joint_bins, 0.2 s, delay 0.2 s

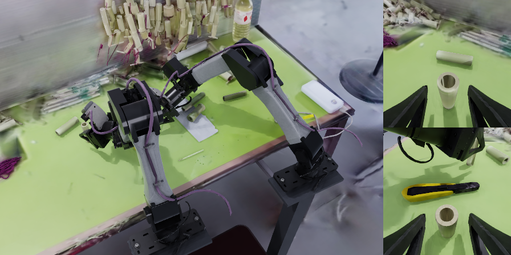R joints 25 140 93 -13 -62 -56, 400 121 42, -16 90 -41, 99 17 -1, 52. L joints -2 112 39 42 -37 -20, 429 321 60, 70 58 -41, 64 -77 0, 50. Camera -454 382 1014, 59 -29 -75, -44 -90 0

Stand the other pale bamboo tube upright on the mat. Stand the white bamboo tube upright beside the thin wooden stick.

114 114 126 82 137 93 149 124 95 116 109 137 140 144
